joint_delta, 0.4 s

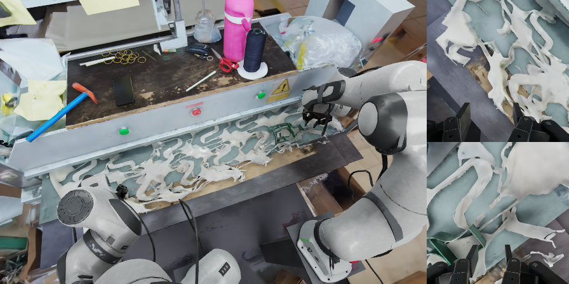R joints -1 18 -24 -131 11 148 5, 483 -482 129, 0 -3 -100, -63 -78 2, 39. L joints 28 -31 6 -167 2 152 -18, 332 458 253, 25 11 -96, 75 -65 12, 60. Camera 79 181 1010, 46 -15 -88, -31 -95 0

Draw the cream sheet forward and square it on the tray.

R490505453495552490678502 L556779512629476565355486
